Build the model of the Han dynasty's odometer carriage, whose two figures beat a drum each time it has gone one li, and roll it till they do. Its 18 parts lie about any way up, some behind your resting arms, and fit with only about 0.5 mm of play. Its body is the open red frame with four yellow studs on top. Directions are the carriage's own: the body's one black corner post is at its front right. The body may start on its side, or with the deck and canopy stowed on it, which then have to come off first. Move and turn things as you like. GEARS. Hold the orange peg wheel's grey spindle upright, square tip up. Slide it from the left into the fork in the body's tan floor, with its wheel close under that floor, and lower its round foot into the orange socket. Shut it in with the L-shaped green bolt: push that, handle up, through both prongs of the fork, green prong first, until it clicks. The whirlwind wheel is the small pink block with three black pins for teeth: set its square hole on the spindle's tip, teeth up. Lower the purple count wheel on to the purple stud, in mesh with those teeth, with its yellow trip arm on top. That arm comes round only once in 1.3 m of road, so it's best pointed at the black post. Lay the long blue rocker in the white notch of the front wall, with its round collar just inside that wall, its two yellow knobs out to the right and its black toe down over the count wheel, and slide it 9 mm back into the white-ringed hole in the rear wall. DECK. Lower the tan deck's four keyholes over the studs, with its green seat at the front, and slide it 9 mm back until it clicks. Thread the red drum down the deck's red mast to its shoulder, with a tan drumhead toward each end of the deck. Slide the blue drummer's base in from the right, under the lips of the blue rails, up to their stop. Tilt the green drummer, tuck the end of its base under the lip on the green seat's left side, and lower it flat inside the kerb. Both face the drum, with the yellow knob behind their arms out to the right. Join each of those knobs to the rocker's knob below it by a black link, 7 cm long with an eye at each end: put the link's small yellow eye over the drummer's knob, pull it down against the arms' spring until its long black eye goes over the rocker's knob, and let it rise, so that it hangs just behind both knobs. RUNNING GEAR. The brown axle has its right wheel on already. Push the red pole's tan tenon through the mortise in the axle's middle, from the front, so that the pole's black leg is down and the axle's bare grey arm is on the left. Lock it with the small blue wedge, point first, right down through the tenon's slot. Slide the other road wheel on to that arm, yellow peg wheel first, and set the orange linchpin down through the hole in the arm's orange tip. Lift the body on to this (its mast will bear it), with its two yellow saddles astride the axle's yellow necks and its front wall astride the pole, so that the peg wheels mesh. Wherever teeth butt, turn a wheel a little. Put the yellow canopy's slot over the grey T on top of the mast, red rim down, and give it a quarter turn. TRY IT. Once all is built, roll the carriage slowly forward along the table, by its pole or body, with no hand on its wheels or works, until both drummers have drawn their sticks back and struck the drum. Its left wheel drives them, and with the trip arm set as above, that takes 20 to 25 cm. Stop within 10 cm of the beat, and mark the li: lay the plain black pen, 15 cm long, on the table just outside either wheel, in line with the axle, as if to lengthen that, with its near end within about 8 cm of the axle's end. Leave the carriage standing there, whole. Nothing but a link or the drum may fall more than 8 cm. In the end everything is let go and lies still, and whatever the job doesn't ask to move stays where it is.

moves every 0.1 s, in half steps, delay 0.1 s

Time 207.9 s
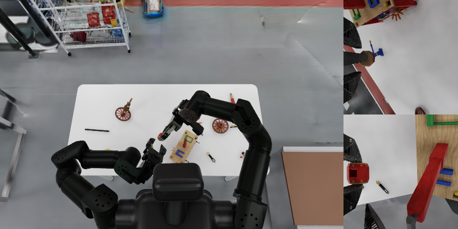C568 R479795337446578469472448419035e569699318 L476787329512571569421465550041e387738287

R538440498511504482490 L440500512
R537446496509502484490 L439506518
R537452494509502482490 L442512521
R542456491512502479490e515458484 L440520527
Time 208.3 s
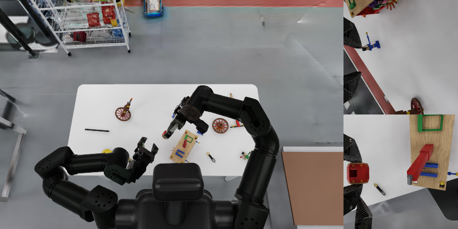C568 R486785337455586475465457417035e571688316 L466786331513571569421465550041e377730278

R543452487512502479490e516458482 L435522529
R541456487512502481490 L437526532
R543462487512502479490 L438530536
R546466486512502479490 L440530535
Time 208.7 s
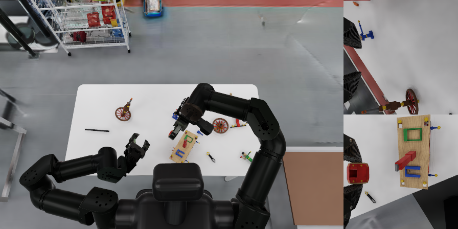C568 R496775334470594485457473414035e573678311 L452791339513570570421465551041e371723267

R548472485513504477490 L446532535
R544476484513504477490 L458532530
R539480486510502480490 L466530525
R525488493506500487490 L477520514
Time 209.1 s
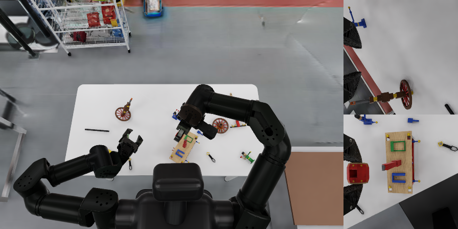C568 R503771331483598493453485413035e572670308 L445796345513570570421465550041e369720263

R523498494506502487490 L486518513
R526502491506502485490 L492520514
R523500492506502487490e493492496 L494520513
R518500495505502489490e498496499 L495518509
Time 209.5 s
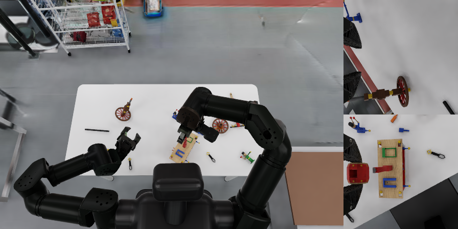C568 R508770330492600498451494413035e570665305 L442799348512571570421464550041e369721262

R508500494 L499512504
R506506495 L500506500
R507510498501500496490 L502504499
R507514498 L502504499
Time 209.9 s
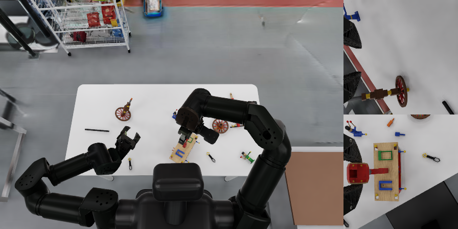C568 R510770329496600500451498413035e569665305 L441800350512571570421465550041e369721263

R507516496501502496490 L502504499
R507514498 L503504497
R505508497 L501504496
R502504499
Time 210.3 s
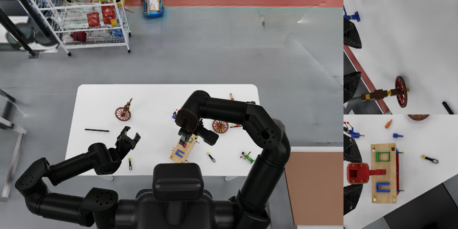C568 R511772329498600501450499413035e569665305 L441801349512571570421465550041e369721263

hold
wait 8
R501502498
R501506498
R502510501
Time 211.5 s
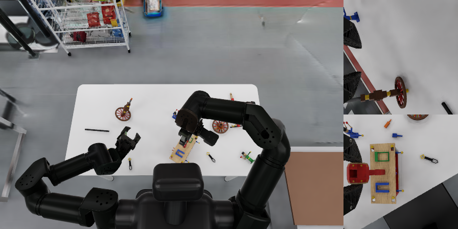C568 R511773328498600500450500413035e569665306 L441801349512571569421465550041e369721263

R502510501
R501510502
R501510502e504516509
R500510500e505518512
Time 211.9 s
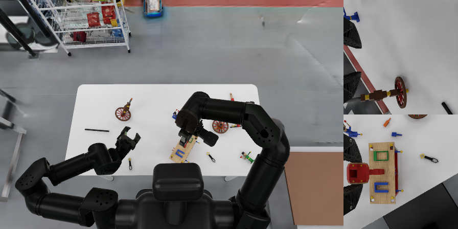C568 R511775328498600500450500413035e569666306 L441801349512571569421465550041e369721263

R498508499
R498506501
R498506501
R498508501
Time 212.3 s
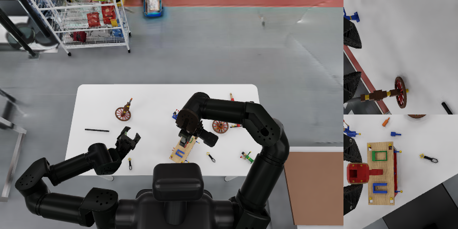C568 R511776328498600500450499413035e570669308 L441801349512571569421465550041e369721263

R500508500
R502508501
R502508499
R502508499
R502508499
R502508499
R502508499
R502508499
R502508499
R502508499
R502508499
R502508499
R502508499
R502504501
R502500501
R502498501
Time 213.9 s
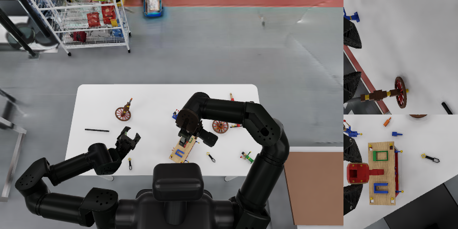C568 R511776329498600501450499413035e570669308 L441801349512571569421465550041e369721263

R501494502501498498490
R499494504
R499494504
R499498502
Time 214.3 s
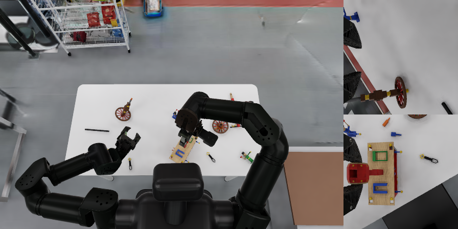C568 R511776328499600500450500413035e569669308 L441801349512571569421465550041e369721263

R500498500e507510504
R498500499e507512506
R494500498
R495500503
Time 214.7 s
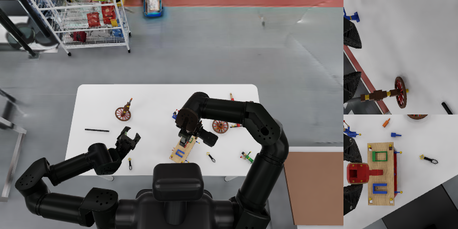C568 R511776328499600501451500413035e570670308 L441801349512571569421465550041e369721263

R494500505
R498500506
R500500506
R501500502
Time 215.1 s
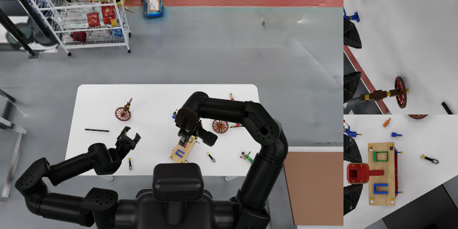C568 R511777329499600500450500413035e570671309 L441801349512571569421465550041e369721263

R504500501
R502502499e509510505
R499502498e507512504
R497502497
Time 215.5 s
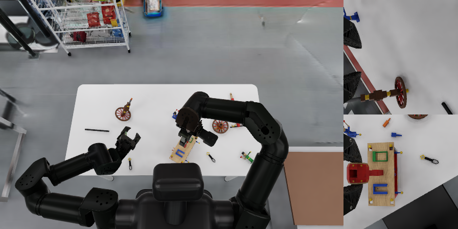C568 R511777329499600501450500413035e571672309 L441801349512571569421465550041e369721263

R496500499
R496500501
R495500503
R497500503
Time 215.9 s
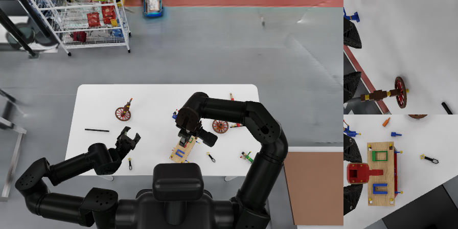C568 R511778329499600500450500413035e571672309 L441801349512571569421465550041e369721263

R499500502
R502500501
hold
hold
hold
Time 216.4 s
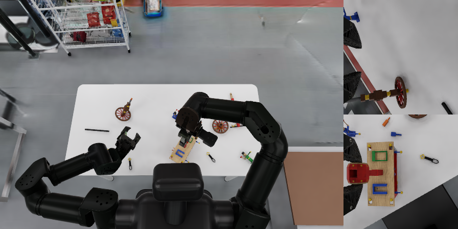C568 R511778329499600500450500413035e571673310 L441801349512571569421465550041e369721263

hold
R498508501
R498518499
R501524498
R502524499
R502524501
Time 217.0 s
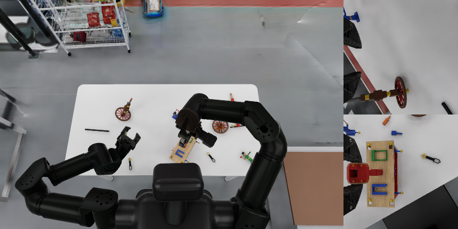C568 R511781329499600501451500413035e571675311 L441801349512571569421465550041e369721263

R502524501
R502524499
R502522499e504524509
R501520498e504526509
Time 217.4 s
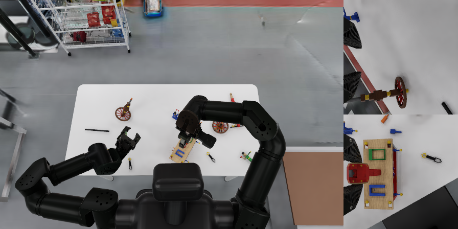C568 R511785329499600501451500413035e571677312 L441801349512571569421465550041e369721263

R498520499
R500518500
R500518500
R500518500
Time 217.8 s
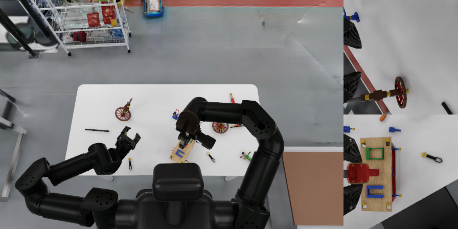C568 R511789329499600501451500413035e572681313 L441801349512571569421465550041e369721263

R502518499
R502512499
R502510499
R502512499
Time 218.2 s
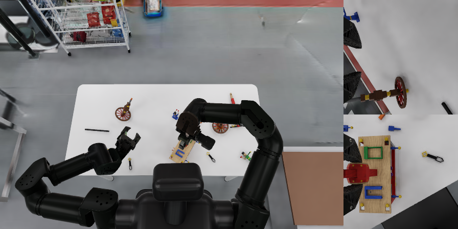C568 R511792329498600501451500413035e572683314 L441801349512571569421465550041e369721263

R502512499
R502512499e503518505
R501514498e505522506
R500510500
